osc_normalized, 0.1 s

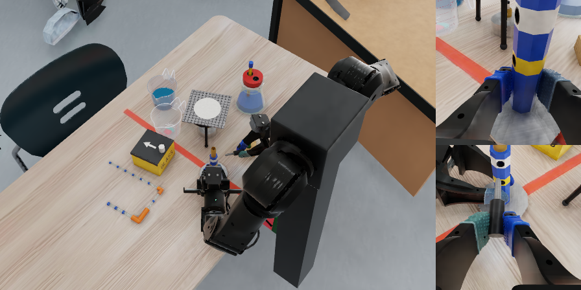R 215 -72 95, 50 69 -52, 81 -58 0, 13. L 263 -8 37, 61 -77 -19, -78 -62 0, 23. Camera -186 544 1206, 35 -44 -83, -78 -63 1

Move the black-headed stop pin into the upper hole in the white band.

[0.008, 0.012, -0.001, 0.000, 0.000, 0.000, 0.82, 0.000, -0.002, 0.000, 0.000, 0.000, 0.000, 1.00]
